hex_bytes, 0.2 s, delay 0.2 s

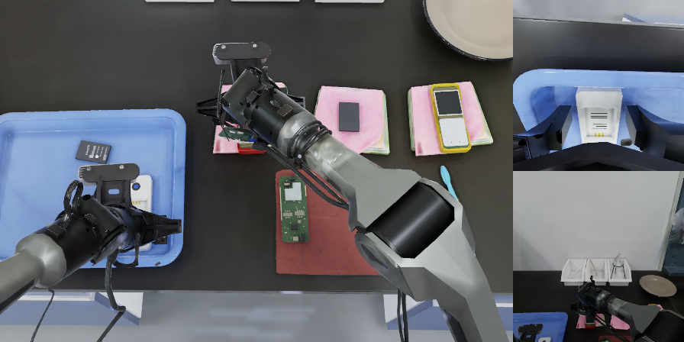R -18 804 436, -2 91 42, -100 0 -5, 61. L -197 827 240, 0 96 28, -100 1 -5, 61. Camera 854, -1 93 38, 100 1 0

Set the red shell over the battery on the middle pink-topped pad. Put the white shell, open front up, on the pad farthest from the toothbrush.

80080080080080080044C8018087FF800800800433
